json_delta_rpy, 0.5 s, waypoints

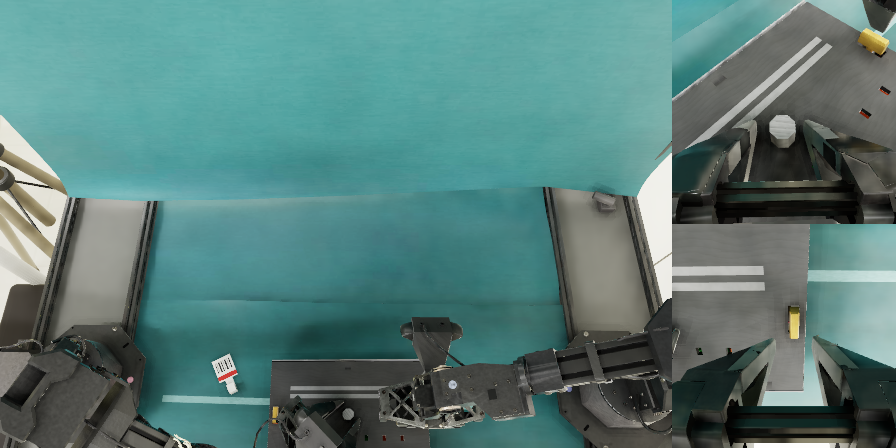R -49 -126 104, -1 2 -100, 1 -100 -2, 27. L -51 0 68, 61 -60 -52, -71 -71 -2, 35. Camera -147 -4 1031, 42 3 -91, 2 -100 -2

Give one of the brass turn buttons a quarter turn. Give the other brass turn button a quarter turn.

{"right": {"position": {"x": 0.0, "y": -2.9, "z": -5.9}, "rotation": {"roll": -0.9, "pitch": -0.3, "yaw": 0.2}, "grip": 0.45}, "left": {"position": {"x": -10.7, "y": 20.0, "z": 39.8}, "rotation": {"roll": 4.9, "pitch": 3.0, "yaw": -3.3}, "grip": 0.69}}
